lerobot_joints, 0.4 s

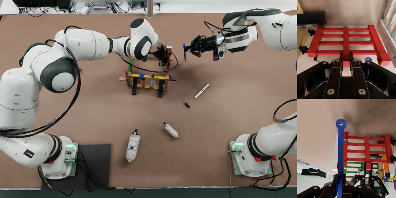R joints 2 18 17 -125 87 136 40, 548 -201 176, 16 83 -54, -99 14 -7, 11. L joints -32 45 -20 -89 -16 149 -113, 488 -94 121, -6 -49 -87, 99 -14 1, 15. Camera -85 30 1055, 34 0 -94, -1 -100 0
{"right_j1.pos": 1.5, "right_j2.pos": 18.5, "right_j3.pos": 16.6, "right_j4.pos": -125.2, "right_j5.pos": 87.2, "right_j6.pos": 135.8, "right_j7.pos": 40.0, "right_grip.pos": 13, "left_j1.pos": -31.9, "left_j2.pos": 44.8, "left_j3.pos": -20.2, "left_j4.pos": -88.5, "left_j5.pos": -15.9, "left_j6.pos": 148.7, "left_j7.pos": -113.4, "left_grip.pos": 17}

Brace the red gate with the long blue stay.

{"right_j1.pos": -1.1, "right_j2.pos": 26.3, "right_j3.pos": 18.6, "right_j4.pos": -121.6, "right_j5.pos": 96.2, "right_j6.pos": 126.8, "right_j7.pos": 33.0, "right_grip.pos": 0, "left_j1.pos": -31.9, "left_j2.pos": 44.8, "left_j3.pos": -20.2, "left_j4.pos": -88.5, "left_j5.pos": -15.9, "left_j6.pos": 148.7, "left_j7.pos": -113.4, "left_grip.pos": 0}
